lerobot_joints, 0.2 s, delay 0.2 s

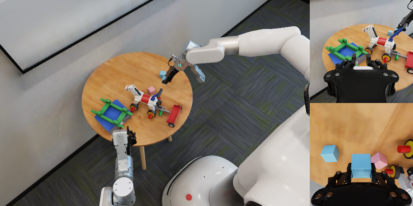R joints 81 24 -97 -65 -84 -47 12, 585 -96 86, 35 22 -91, -54 84 -1, 28. L joints -18 84 56 -111 -65 -15 -1, 448 247 180, 79 -52 -34, -55 -83 -1, 20. Camera 134 358 932, 38 -33 -86, -64 -77 0
{"right_j1.pos": 80.6, "right_j2.pos": 23.9, "right_j3.pos": -97.4, "right_j4.pos": -64.5, "right_j5.pos": -84.1, "right_j6.pos": -47.1, "right_j7.pos": 12.1, "right_grip.pos": 40, "left_j1.pos": -18.2, "left_j2.pos": 84.3, "left_j3.pos": 55.7, "left_j4.pos": -110.8, "left_j5.pos": -64.9, "left_j6.pos": -14.9, "left_j7.pos": -1.2, "left_grip.pos": 29}

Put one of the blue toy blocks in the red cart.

{"right_j1.pos": 77.0, "right_j2.pos": 28.0, "right_j3.pos": -91.7, "right_j4.pos": -90.4, "right_j5.pos": -62.9, "right_j6.pos": -41.8, "right_j7.pos": 46.1, "right_grip.pos": 0, "left_j1.pos": -18.2, "left_j2.pos": 84.3, "left_j3.pos": 55.7, "left_j4.pos": -110.8, "left_j5.pos": -64.9, "left_j6.pos": -14.9, "left_j7.pos": -1.2, "left_grip.pos": 29}
